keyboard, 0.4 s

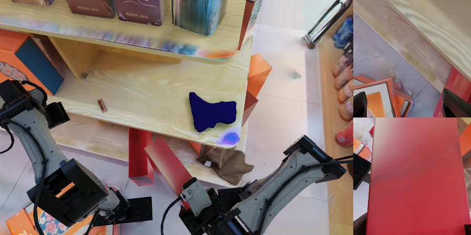R 34 671 81, -35 79 51, 80 -3 60, 68. L -433 650 339, -23 89 39, 86 0 51, 70. Camera 1103, -2 88 47, 100 2 0

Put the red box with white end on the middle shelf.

R> a19 r42 w12 i1 q3 j1 x41 L> x1
